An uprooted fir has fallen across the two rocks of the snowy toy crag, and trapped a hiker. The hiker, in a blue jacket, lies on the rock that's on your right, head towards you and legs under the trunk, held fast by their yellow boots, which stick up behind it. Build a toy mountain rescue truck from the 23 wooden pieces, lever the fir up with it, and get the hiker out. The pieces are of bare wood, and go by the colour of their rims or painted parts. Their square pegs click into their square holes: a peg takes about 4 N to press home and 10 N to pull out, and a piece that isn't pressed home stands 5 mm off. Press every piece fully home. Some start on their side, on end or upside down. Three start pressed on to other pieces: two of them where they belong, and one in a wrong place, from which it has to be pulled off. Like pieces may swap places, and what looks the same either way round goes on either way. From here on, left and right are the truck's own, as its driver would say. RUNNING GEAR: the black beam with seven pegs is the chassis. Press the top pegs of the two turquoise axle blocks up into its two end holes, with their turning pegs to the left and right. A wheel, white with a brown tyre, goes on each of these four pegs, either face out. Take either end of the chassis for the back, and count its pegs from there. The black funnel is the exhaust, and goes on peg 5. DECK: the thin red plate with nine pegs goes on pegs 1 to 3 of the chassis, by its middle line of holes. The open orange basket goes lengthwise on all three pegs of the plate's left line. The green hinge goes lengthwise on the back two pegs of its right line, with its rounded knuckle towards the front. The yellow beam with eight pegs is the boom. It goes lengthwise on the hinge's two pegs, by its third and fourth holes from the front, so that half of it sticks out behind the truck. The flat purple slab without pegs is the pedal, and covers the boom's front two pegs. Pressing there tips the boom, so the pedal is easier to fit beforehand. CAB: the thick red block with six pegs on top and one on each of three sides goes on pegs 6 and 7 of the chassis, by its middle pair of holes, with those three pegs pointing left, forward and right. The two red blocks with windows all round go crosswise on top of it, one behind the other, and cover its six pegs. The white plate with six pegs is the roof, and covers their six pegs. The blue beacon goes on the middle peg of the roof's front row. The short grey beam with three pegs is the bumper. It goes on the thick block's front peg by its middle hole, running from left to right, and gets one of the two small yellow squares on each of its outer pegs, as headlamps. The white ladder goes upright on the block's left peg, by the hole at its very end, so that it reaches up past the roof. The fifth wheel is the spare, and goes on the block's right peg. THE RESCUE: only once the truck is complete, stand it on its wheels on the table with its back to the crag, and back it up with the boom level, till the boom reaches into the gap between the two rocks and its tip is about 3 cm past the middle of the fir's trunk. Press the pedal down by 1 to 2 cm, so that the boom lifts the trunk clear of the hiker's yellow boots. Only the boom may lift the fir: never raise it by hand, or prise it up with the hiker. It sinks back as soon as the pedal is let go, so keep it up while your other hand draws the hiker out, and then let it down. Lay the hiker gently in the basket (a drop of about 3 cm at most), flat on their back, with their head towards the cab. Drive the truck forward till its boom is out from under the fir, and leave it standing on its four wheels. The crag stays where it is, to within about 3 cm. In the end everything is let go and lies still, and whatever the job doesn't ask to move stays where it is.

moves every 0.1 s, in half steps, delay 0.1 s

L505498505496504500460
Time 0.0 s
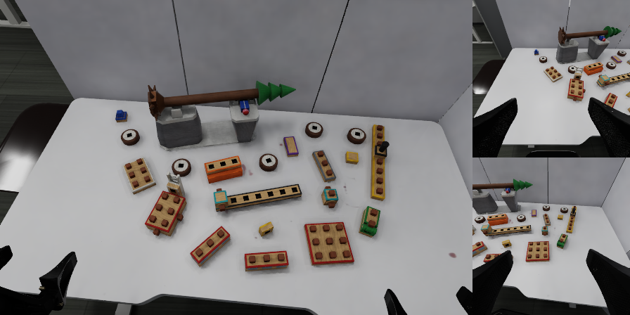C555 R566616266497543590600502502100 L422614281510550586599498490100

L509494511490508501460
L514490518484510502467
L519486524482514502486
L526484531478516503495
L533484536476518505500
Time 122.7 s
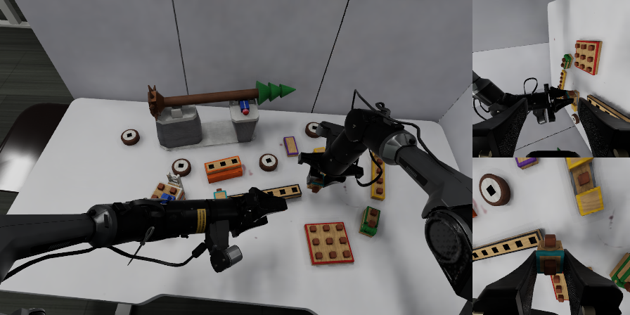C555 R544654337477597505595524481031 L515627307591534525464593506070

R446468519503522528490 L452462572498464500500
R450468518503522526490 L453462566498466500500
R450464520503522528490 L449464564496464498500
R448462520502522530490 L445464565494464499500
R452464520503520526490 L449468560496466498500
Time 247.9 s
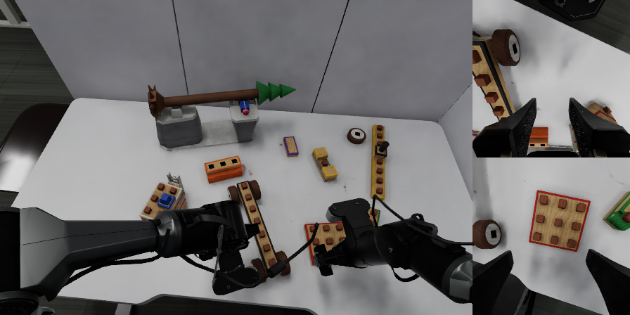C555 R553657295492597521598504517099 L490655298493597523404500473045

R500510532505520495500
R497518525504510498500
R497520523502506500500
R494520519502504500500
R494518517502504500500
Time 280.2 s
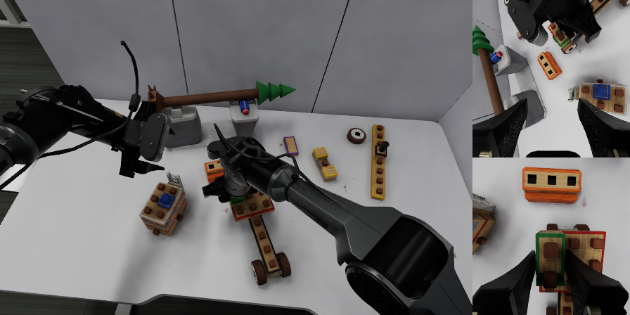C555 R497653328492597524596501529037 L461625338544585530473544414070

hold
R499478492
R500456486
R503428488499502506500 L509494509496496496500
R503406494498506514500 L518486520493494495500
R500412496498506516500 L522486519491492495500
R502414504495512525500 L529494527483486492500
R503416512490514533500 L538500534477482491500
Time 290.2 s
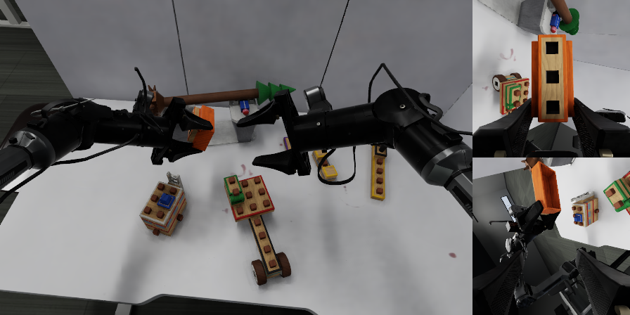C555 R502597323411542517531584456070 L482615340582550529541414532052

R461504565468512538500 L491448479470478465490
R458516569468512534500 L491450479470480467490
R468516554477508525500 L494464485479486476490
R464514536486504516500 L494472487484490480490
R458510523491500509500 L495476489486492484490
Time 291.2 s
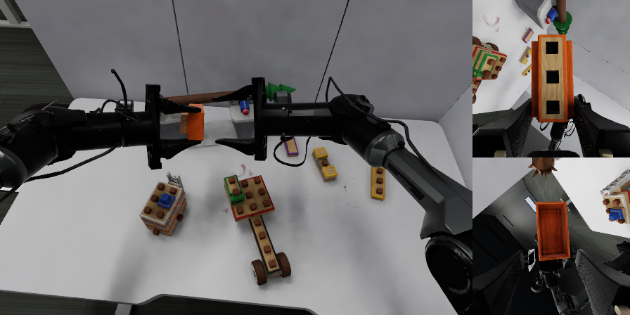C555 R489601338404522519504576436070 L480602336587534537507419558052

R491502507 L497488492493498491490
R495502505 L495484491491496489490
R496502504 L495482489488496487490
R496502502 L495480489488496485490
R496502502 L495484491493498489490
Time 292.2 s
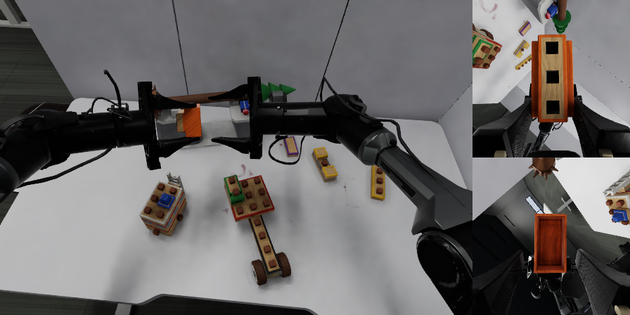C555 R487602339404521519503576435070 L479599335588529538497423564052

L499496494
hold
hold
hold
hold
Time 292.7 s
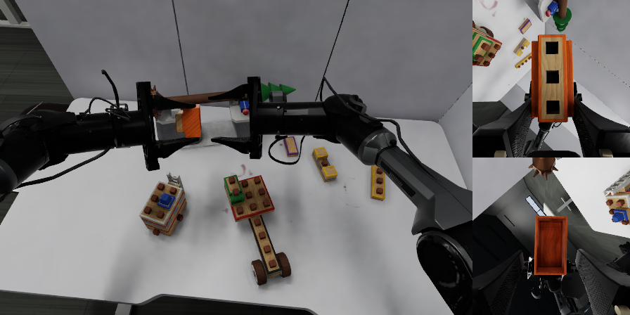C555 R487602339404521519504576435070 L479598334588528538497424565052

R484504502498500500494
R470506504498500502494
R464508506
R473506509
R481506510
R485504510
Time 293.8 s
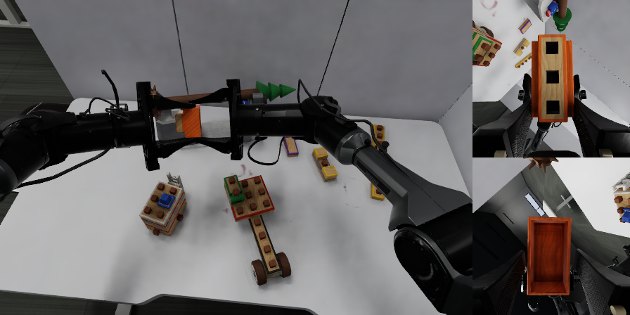C555 R478604340404520517504576435065 L479598334588528538497424565052

R495502509
R499502508
R501500508
R503500508
R503500508
R503502506
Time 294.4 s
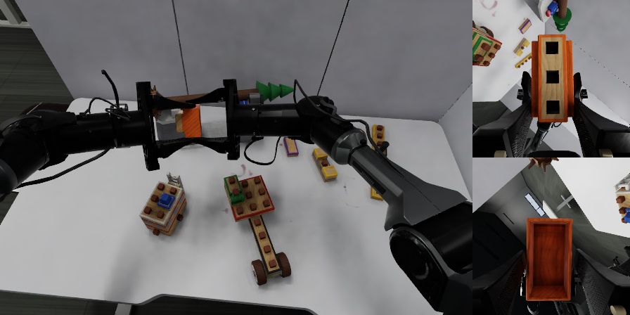C555 R477604340404520517504576435065 L479598334588528538497424565052

R503502506
R502500504500504500460
R502500502498502500460
R500500500500500500460
R500500500500502500460
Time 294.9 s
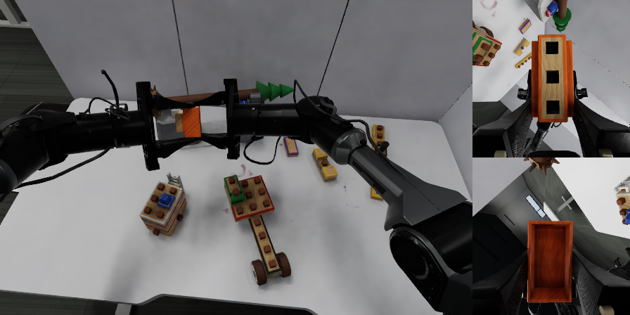C555 R477604341404520519503576435052 L479598334588528538497424564052

R500500500500502500460
hold
hold
hold
hold
L500500502500500500514
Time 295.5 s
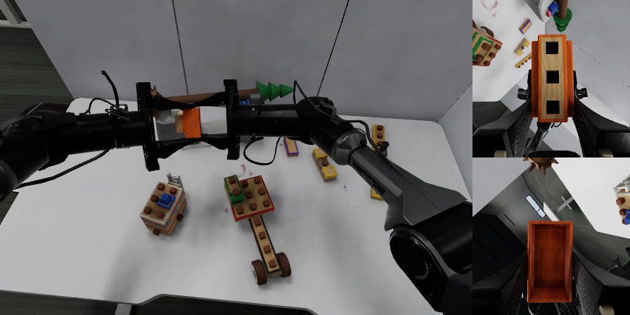C555 R477604340404520519503576435052 L479598334588528538497424565052

L500500502500498500514
L500500502500498500512
R500496498
R500496496
R500496496
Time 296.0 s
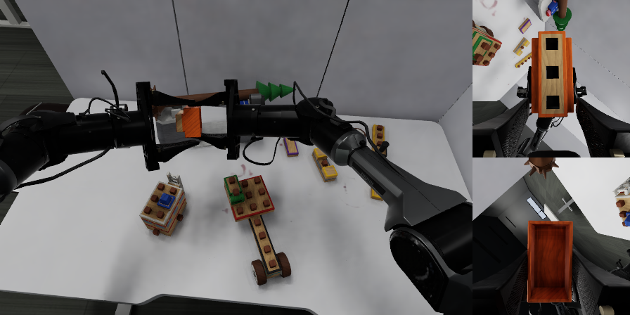C555 R477605341404521521502575434052 L479598334588528538496424565065

R500496496
R519502506 L483496494
R538510514502498498490 L466492484
R529500505513492492490 L446496468496502504500
R518490496523488487490 L436504455493504507500
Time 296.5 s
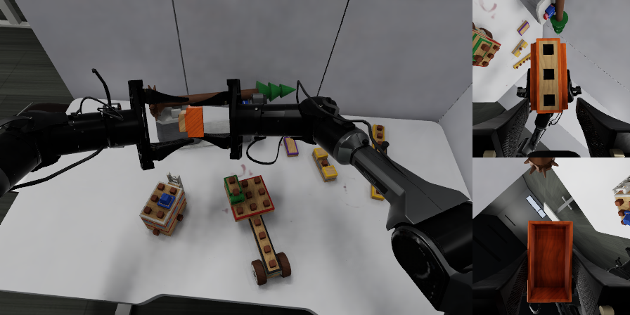C555 R479605341404520519503575434052 L476596334587527540494423564065

R502482484528484483490 L452536449484502514500
R497476478532484482490 L474564447478502521500
R498478482528486483490 L487568455478500519500
R498476480530486482490 L489574459478498521500
R498476480532486480490 L489578461479496525500
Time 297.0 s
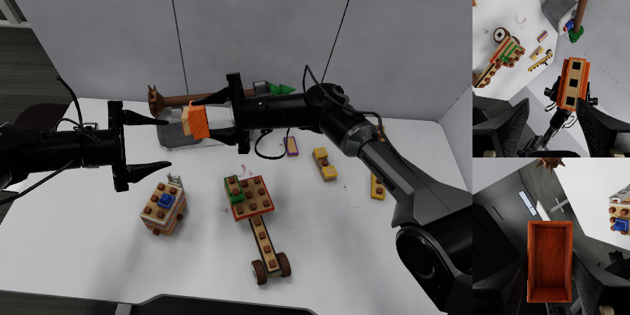C555 R480601339405526514516584448052 L467603325584539537500431572065

R498478482528488483490 L490574463481496522500
R500482484530488480490 L485576461483496524500
R502486484530488478490 L483580460483496526500
R502490486528490479490 L481576462483496526500
R506496485529490476490 L477576460485494526500
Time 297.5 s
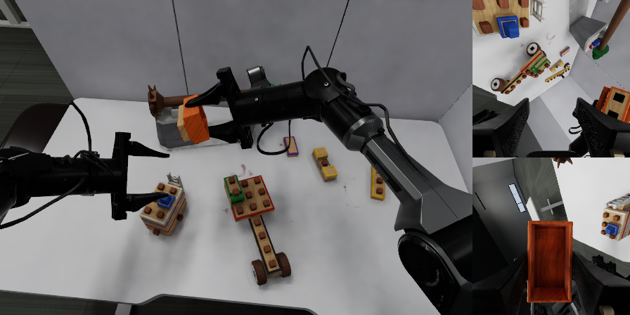C555 R480597335407536511530589465052 L465618317575556534508441580065

R508502485531490472490 L475578457485494528500
R509504489525490477490 L478564464489496523500
R513510492527490473490 L485540480494498515500
R519518492528490466490 L493518491499500508500
R525530493530492460490 L498510496
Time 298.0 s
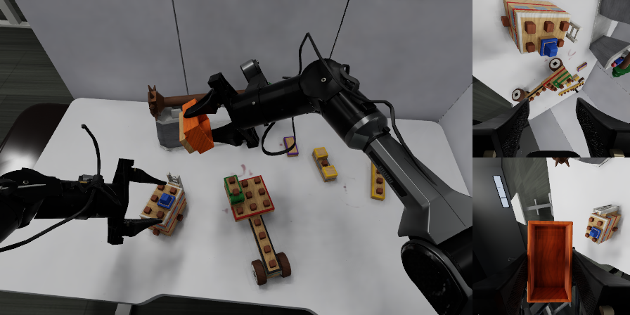C555 R481599332413549510547586482052 L461629310566568531512449585065

R530536494529492456490 L498508496
R536542498529492454490 L498508496
R540548499527492455490 L498508496
R547552503525494455490 L500506496
R551558506523494453490 L500504496
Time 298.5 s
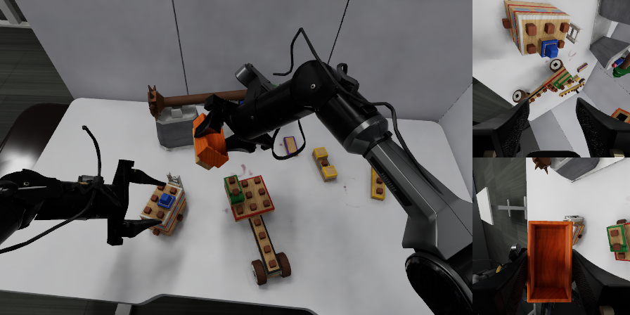C555 R487607329432572515572569501052 L461629310565569531513449585065

R554566510522494451490
R558568513522494451490
R560572513523494453490
R560572517525494455490
R541546519521496469490
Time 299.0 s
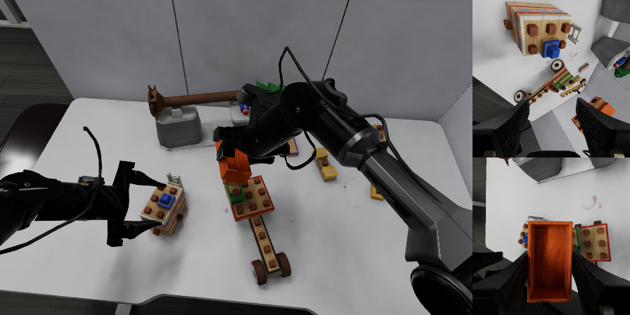C555 R497620328454587520589545510052 L461630310565569531514449585065

R539546520521494469490
R542552517520492467490
R536548516519492472490
R538548514519490472490
R536544514519488474490
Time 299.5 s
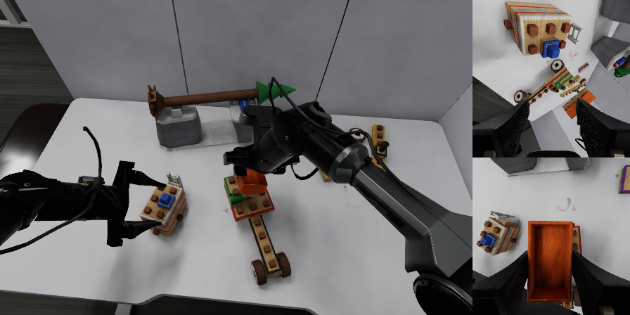C555 R506632329474593526596522518052 L461629310565569531514449585065

R534540512517488474490
R526528513514490480490
R518522512512492486490
R514520512513492488490
R511520511511492489490
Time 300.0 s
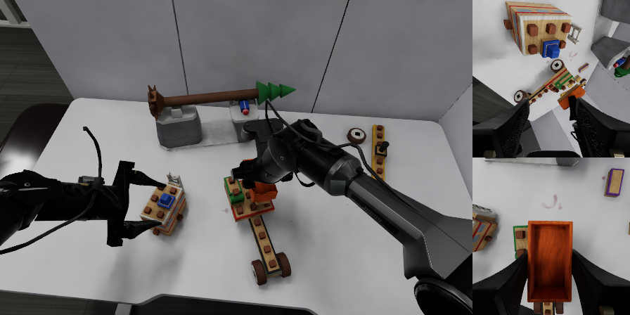C555 R510639329483594529597510523052 L461629310565569531514449585065

R509516511511492491490
R509514511509494493490
R509516509509494493490
R509514509509494493490
R507514509509494493490
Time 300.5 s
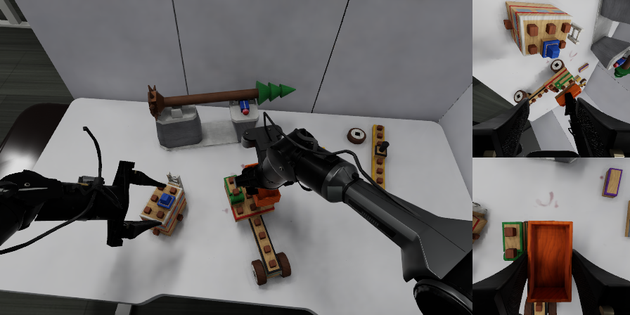C555 R512643328487594531596505527052 L461629310565569531514449585065

R505506511509494495490
R501502512508496497490
R501498512506498497490
R501498512506498497490
R501498510506498497490
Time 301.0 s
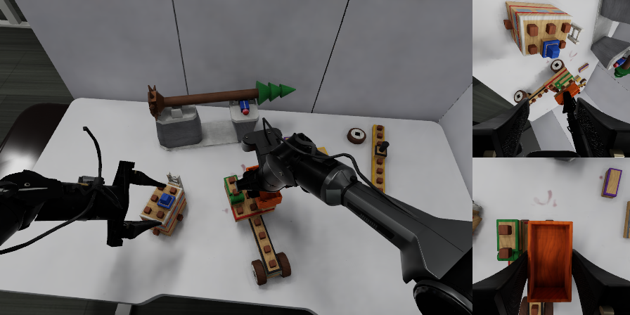C555 R513645328488594532596502528052 L461629310565569531514449585065

R501498510506498497490
R499498510
R499498508
R498500504
hold
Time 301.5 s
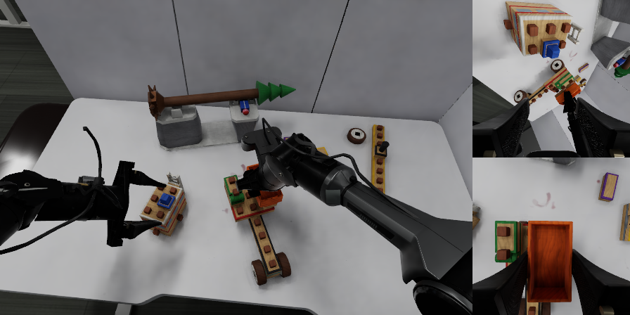C555 R513644329489594534596500530052 L461629310565569531514449585065

hold
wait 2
R500506500
R498510500502500502490
R500512500
R502512498
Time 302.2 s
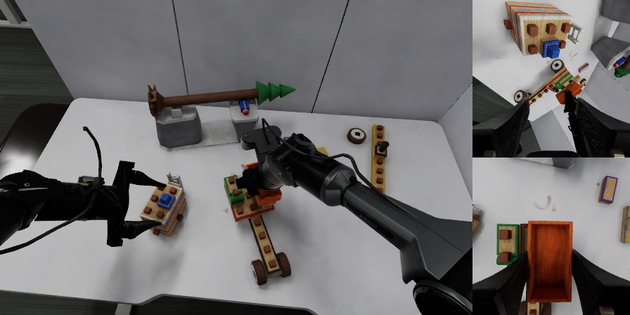C555 R513644330488593536596501529052 L461629310565569531514449585065

R504512496
R503512494
R505512493
R505512493
R503510494
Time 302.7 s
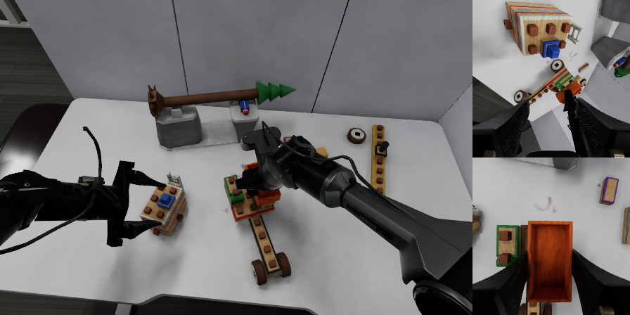C555 R512645330488592536596501529052 L461629310565569531514449585065

R504510496
R504512496
R504510496
R504508496
R502506498
R502506498
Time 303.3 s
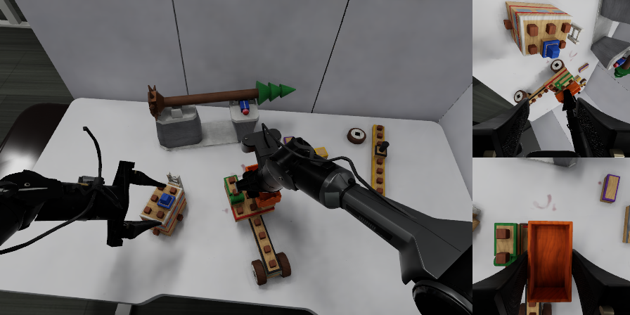C555 R513646330488593536596501529052 L461629310565569531514449585065

R502504500
R502504500
R502504500
R500504500
hold
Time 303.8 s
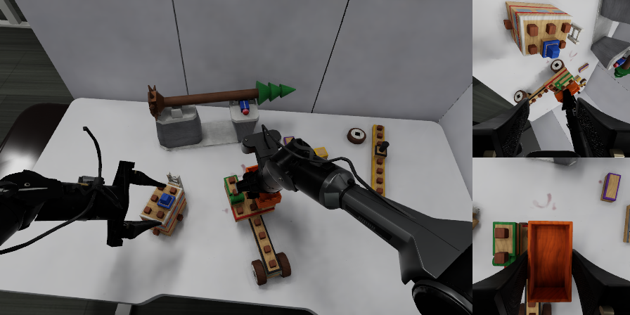C555 R513646330488593535596501529052 L461629310565569531514449585065

R500504500
R500506500
R500506498
R500504498
hold
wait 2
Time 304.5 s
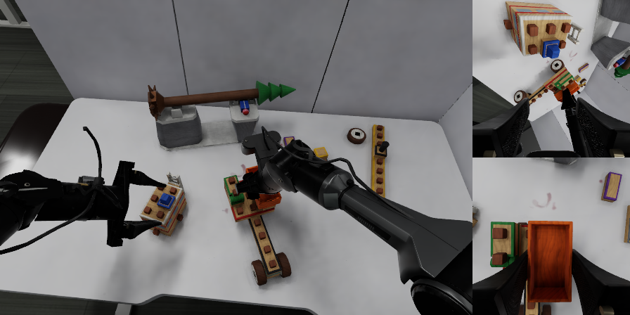C555 R513647330488593536596501529052 L461629310565569531514449585065

R500506500
R500512500
R510536485491500493490
R523558471480502488490
R523558469480502486490
R531572456474502481490
R540588443467502478490
R549602434460504472490
R556614425454504469490
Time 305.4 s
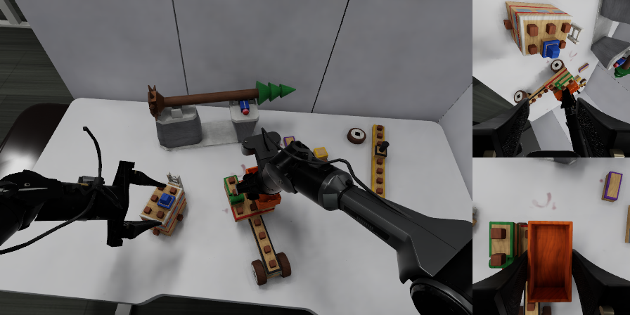C555 R513648330488593536596501529052 L461629310565569531514449585065

R554610425456504471490
R550602428458502473490
R552598427460504472490
R552598427460504472490
R542580443467502478490
R531564456476502483490
R522548467482500488490
R512534480489500493490
R503512494498498498490
R493490507506498503490
R496496502
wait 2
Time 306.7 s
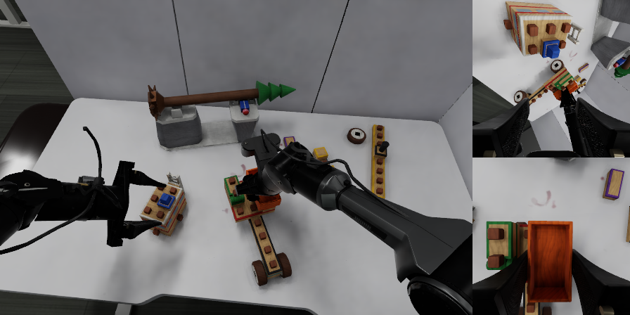C555 R513649329489593535596500529052 L461629310565569531514449585065

hold
hold
hold
R500500498500500500515
R500500500500500500515
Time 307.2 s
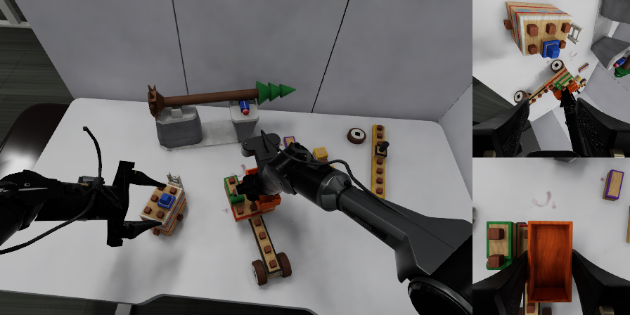C555 R513649330489593536596501529052 L461629310565569531514449585065

R500500500500500500512
hold
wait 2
R501476492
R502458486
R510430501502504502500
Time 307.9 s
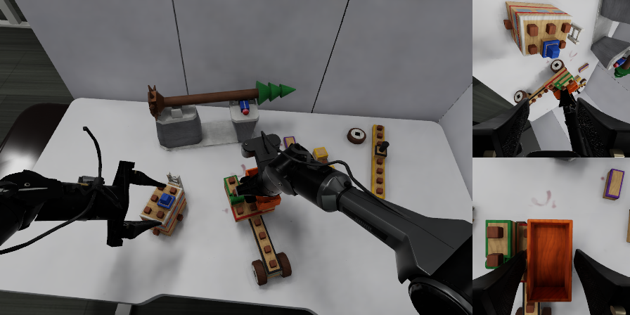C555 R513649329489593535596500529065 L461629310565569531514449585065

R515412520504506504500
R516420546504508504500
R522438564504510504500
R525456572502512504500
R529484573498510502500
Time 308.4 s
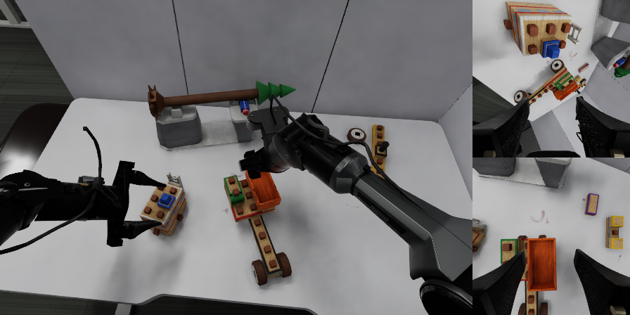C555 R515633337489591541597501525065 L461629310565569531514449585065

R533502575498510502500
R537508574498510502500
R539520570496508500486
R542530566496508500486
R542538562496508500493
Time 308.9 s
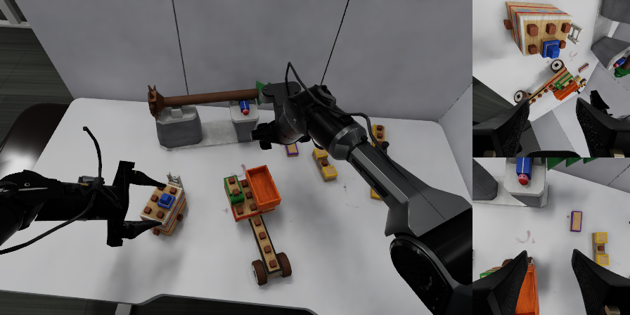C555 R523635355492590543598500518052 L461629310565569531514449585065

R543548555496508500500
R542554551494506501500
R542558549496506502500
R540562546496504502500
R537562540496504502500
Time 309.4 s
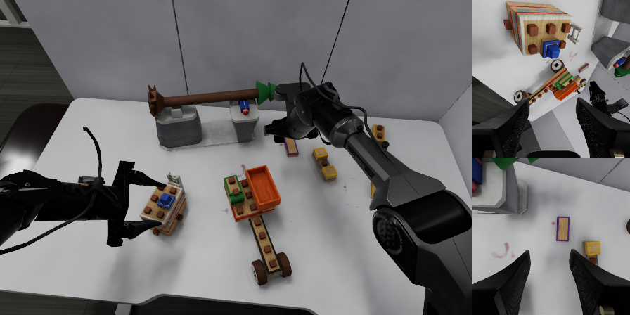C555 R532645364495592540599499513052 L461629310565569531514449585065

R532556534
R523542525
R513534523500502502500
R507530521
R502528520
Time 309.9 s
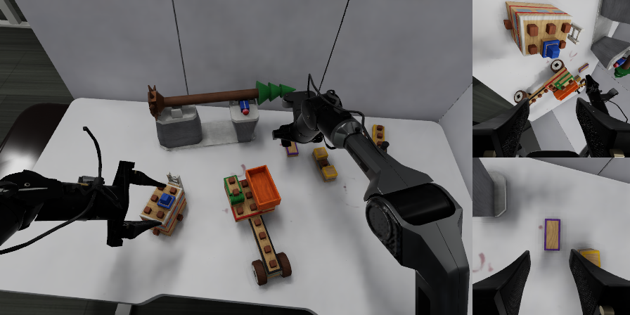C555 R537656369496593537599499512052 L461629310565569531514449585065

R502524518
R504518516
R504514514
R504514514
R504514514
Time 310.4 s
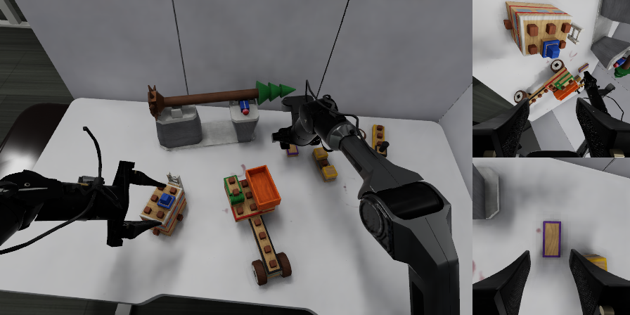C555 R538662371496593537599499511052 L461629310565569531514449585065

R504514514
R503508512
R501502508
R501498506
R501498506
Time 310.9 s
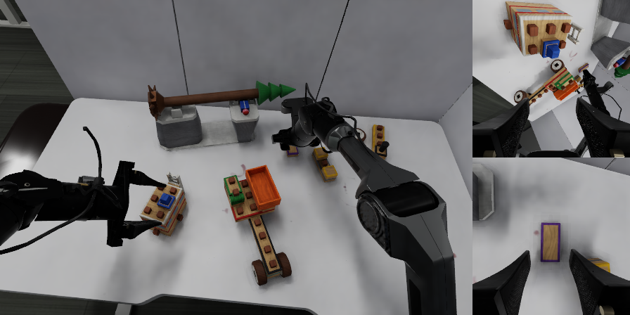C555 R538664372496593537599499511052 L461629310565569531514449585065

R501498506
R501498506
R501498506
hold
hold
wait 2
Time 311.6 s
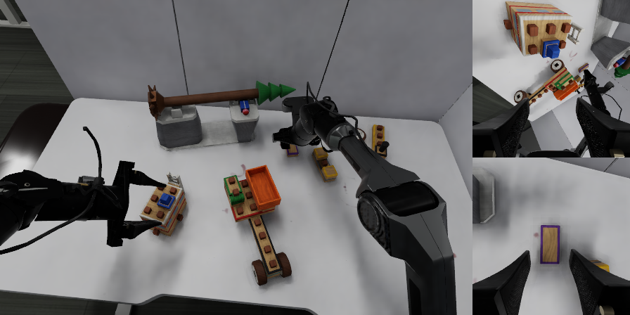C555 R538664373495592538599500511052 L461629310565569531514449585065

R501514506500502500493
R499524510500502500493
R499528510
R501524508
R501518508
R501514508
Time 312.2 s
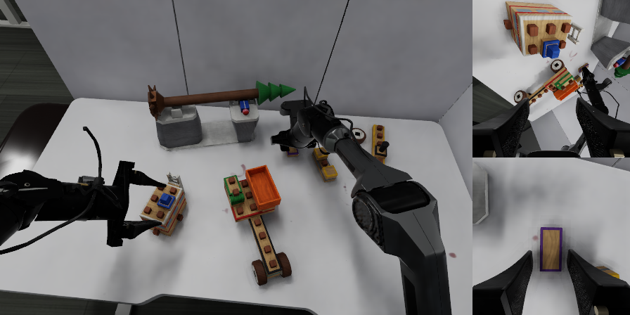C555 R538669374496593537599500511046 L461629310565569531514449585065

R501514508
R501512506
R501512506
R501510506
R501506506
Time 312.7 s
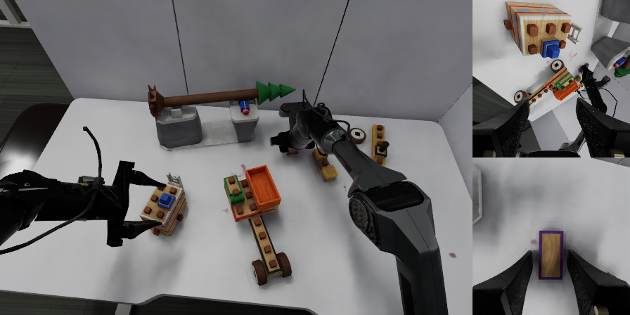C555 R538671375495593538599500511046 L461629310565569531514449585065

R500504504
hold
hold
hold
hold
R502500500498502500460
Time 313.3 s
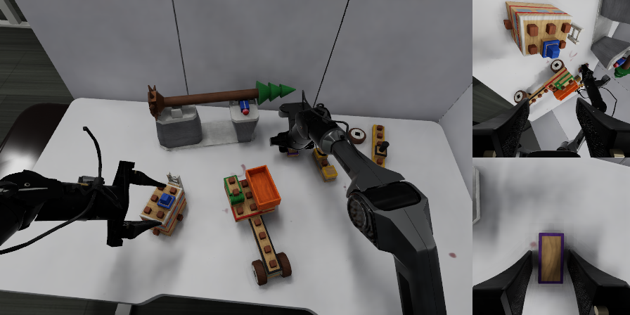C555 R538672376495593538599500511046 L461629310565569531514449585065

R500500500498500500460
R502500498498500500470
R502502496498500500470
R502502496498500500470
R500502496
R500502496
hold
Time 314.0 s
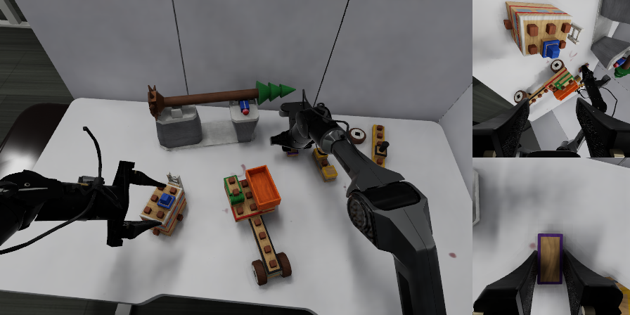C555 R538672376495592538599501511031 L461629310565569531514449585065

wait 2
R504482496
R507462491
R523434473500502500490
R536410462504504500490
R548398448506506499490
R553398437506506499490
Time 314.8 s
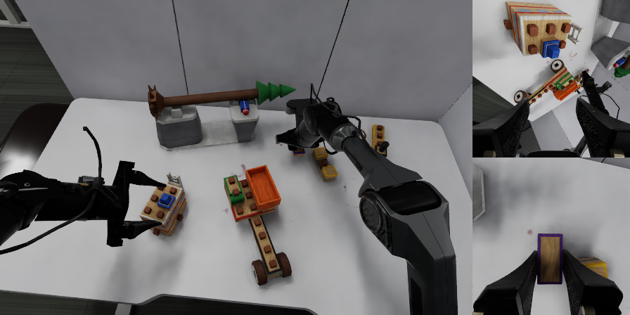C555 R542663370496593536600501509031 L461629310565569531514449585065

R554406427506506499490
R555414421506506499490
R550428428508506499490
R545440434508506499490
R539450441508506499490
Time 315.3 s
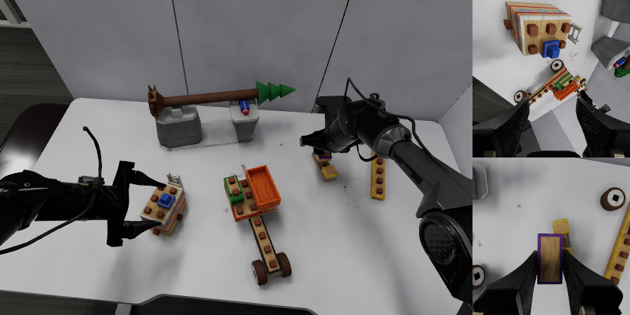C555 R553645352498593536600501503031 L461629310565569531514449585065

R541458441508506499490
R545462440508506499490
R546462442508508499490
R550466444508510497490
R554468445510512497490
